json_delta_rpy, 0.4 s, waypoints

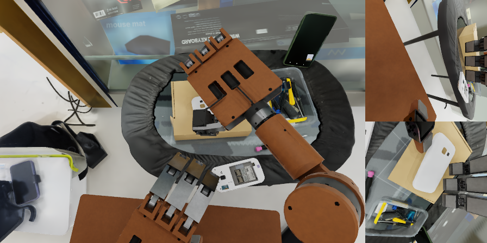R 505 -80 82, -7 -25 -97, -96 27 0, 49, tips -129 -47 138, -162 -117 127, -127 -136 127, -100 -158 117. L 245 -43 -8, 16 -18 -97, 94 31 10, 114, tips -132 41 142, -206 169 110, -183 201 109, -153 225 99. Camera 274 -41 565, 36 6 -93, 8 -100 -4

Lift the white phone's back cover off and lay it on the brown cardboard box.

{"right": {"position": {"x": 2.8, "y": -4.6, "z": -8.1}, "rotation": {"roll": -1.2, "pitch": -1.0, "yaw": -0.1}, "grip": 0.42, "thumb": {"thumb_x": 0.3, "thumb_y": 0.0, "thumb_z": 0.1}, "index": {"index_x": 0.2, "index_y": 0.3, "index_z": -0.8}, "ring": {"ring_x": -0.4, "ring_y": -0.3, "ring_z": -0.1}}, "left": {"position": {"x": -4.1, "y": -24.2, "z": -1.3}, "rotation": {"roll": 2.8, "pitch": 0.1, "yaw": 3.3}, "grip": 0.94, "thumb": {"thumb_x": 0.0, "thumb_y": -0.2, "thumb_z": 0.1}, "index": {"index_x": 0.2, "index_y": -0.2, "index_z": -0.3}, "middle": {"middle_x": 0.6, "middle_y": -0.4, "middle_z": 0.6}, "ring": {"ring_x": -0.3, "ring_y": 0.3, "ring_z": -0.2}}}
